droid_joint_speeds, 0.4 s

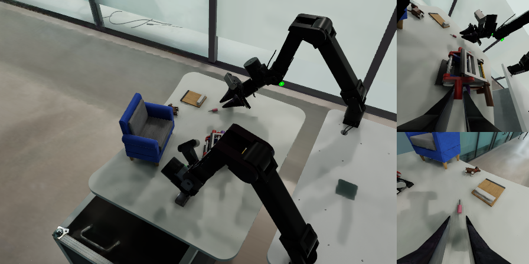R joints -3 129 53 38 -39 -26, 467 -199 32, 62 61 -50, 70 -71 0, 29. L joints -6 126 63 -2 65 23, 376 98 67, 6 -92 -39, -74 -30 60, 15. Camera 58 757 1024, 32 -58 -75, -88 -48 0

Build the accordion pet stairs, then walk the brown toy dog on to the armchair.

[0.07, 0.15, 0.16, 0.03, 0.06, 0.05, 0.69, 0.00, 0.00, 0.00, 0.00, 0.00, 0.00, 1.00]
